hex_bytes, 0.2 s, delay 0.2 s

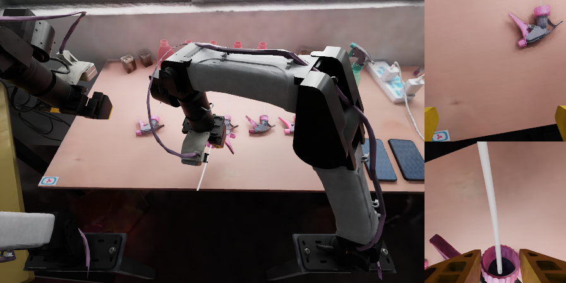R -4 458 328, 21 98 4, -94 19 27, 31. L -314 379 369, 7 93 35, 98 0 -18, 94. Camera 558, 0 81 59, 100 0 0

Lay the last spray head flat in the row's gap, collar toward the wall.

7FF7FA807807801810FFF800800800800800800000
